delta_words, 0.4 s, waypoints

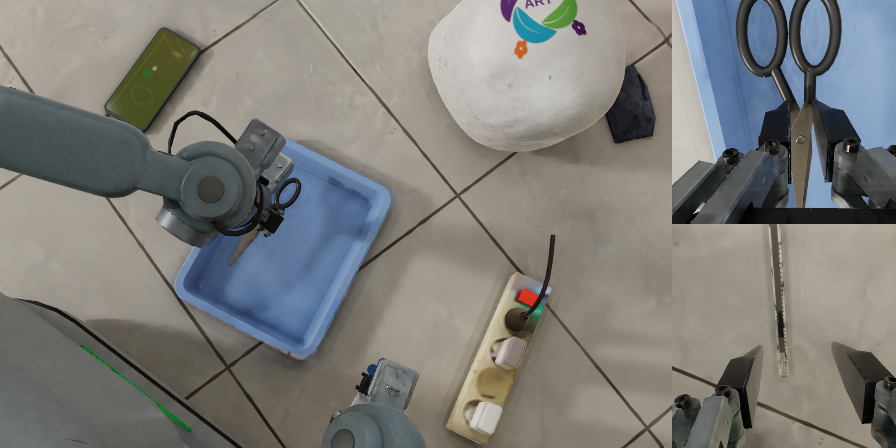R 35 1040 -47, 0 100 0, 92 0 -38, 47. L -100 1048 253, 9 99 14, 83 0 -55, 14. Camera 1102, 0 98 22, 100 0 0

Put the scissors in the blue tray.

R right 0 open 1 L right 63 near 14 ccw 6 close 14
